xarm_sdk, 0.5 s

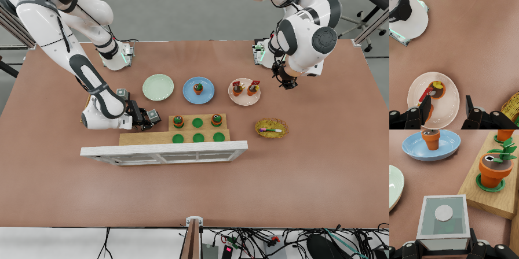R 439 -231 45, -31 65 -69, 90 43 0, 61. L 328 420 242, -29 11 -95, 83 53 -19, 54. Camera 823 26 935, -33 -2 -94, 0 100 -2
right.set_servo_cartesian([439.4, -230.7, 45.0, -179.9, -46.1, 115.6])
right.set_gripper_position(585)
left.set_servo_cartesian([327.6, 419.7, 242.0, -168.6, -14.5, 119.8])
left.set_gripper_position(518)

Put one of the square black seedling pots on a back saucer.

right.set_servo_cartesian([439.7, -229.9, 89.7, -179.7, -46.0, 130.0])
right.set_gripper_position(440)
left.set_servo_cartesian([327.6, 419.5, 242.0, -168.6, -14.5, 119.8])
left.set_gripper_position(521)
